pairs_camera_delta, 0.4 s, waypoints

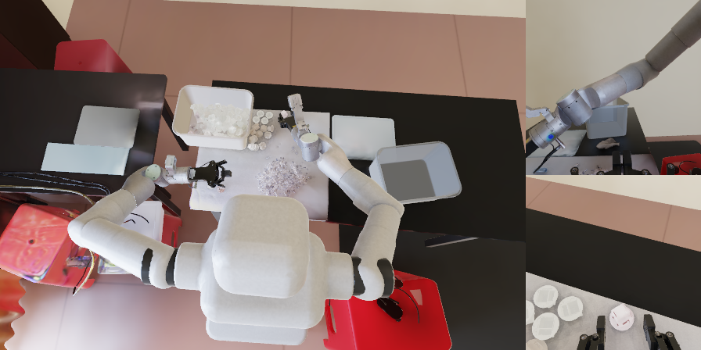R 96 -238 1319, -26 -58 78, 95 -28 10, 40. L -115 -5 1094, 97 -3 -24, -4 95 -30, 2. Camera 1219, 2 -30 -95

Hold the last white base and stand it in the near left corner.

R: position x=-6 y=-6 z=+28 rotation rx=-0.1 ry=+0.0 rz=-0.1 grip=+1 | L: position x=+0 y=+0 z=+0 rotation rx=+0.0 ry=+0.1 rz=+0.0 grip=-2
